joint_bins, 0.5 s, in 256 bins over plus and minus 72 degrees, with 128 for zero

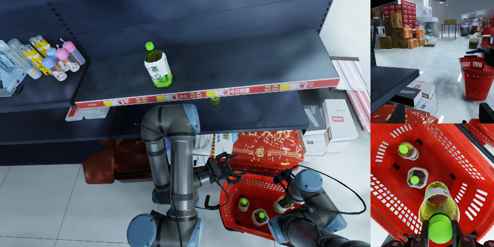R joints -50 -108 -144 -20 91 -13, 352 -180 -373, 0 0 -100, 79 -61 0, 29. L joints -71 -159 -148 104 26 21, 413 51 -248, 66 -73 -14, -74 -67 0, 87. Camera 71 0 674, 42 35 -83, 38 -91 -19

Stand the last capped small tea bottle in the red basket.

129 127 122 135 128 116 0 128 128 128 128 128 128 254
